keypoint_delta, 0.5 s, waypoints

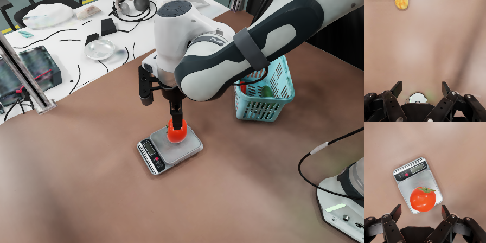R -18 580 448, 0 100 0, -10 0 99, 88. L -639 260 -98, 8 99 -6, 62 0 79, 88. Camera 739, 0 80 60, 100 0 0

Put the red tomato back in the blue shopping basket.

R503585502501499496500499505
